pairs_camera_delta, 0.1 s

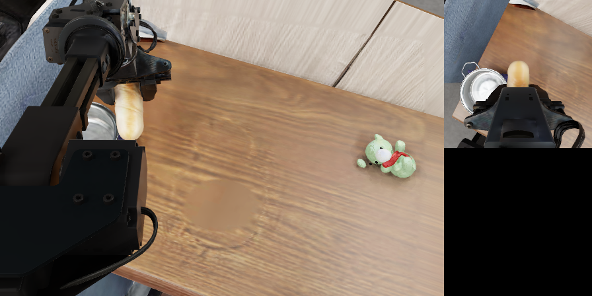R -107 -65 628, -4 30 95, 99 -9 7, 31. Camera 589, 0 -57 -82

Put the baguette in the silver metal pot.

position x=-31 y=+3 z=-1 rotation rx=+2.4 ry=-1.1 rz=-1.2 grip=-31
